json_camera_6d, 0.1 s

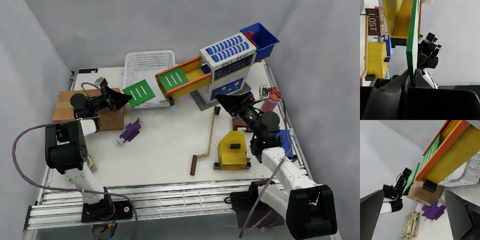R 158 -81 801, -56 -78 27, 34 9 94, 83. L -213 -93 882, 87 -45 19, -8 -51 -85, 5. Camera 932, -1 -51 -86
{"right": {"position": [0.158, -0.081, 0.801], "rotation": [0.756, -0.618, -0.214, 0.335, 0.086, 0.938], "gripper": 0.083}, "left": {"position": [-0.213, -0.093, 0.882], "rotation": [-0.478, -0.732, 0.485, -0.081, -0.513, -0.855], "gripper": 0.005}}

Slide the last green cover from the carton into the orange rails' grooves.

{"right": {"position": [0.158, -0.081, 0.801], "rotation": [0.756, -0.619, -0.214, 0.336, 0.085, 0.938], "gripper": 0.084}, "left": {"position": [-0.198, -0.103, 0.879], "rotation": [-0.441, -0.771, 0.461, -0.060, -0.487, -0.872], "gripper": 0.000}}
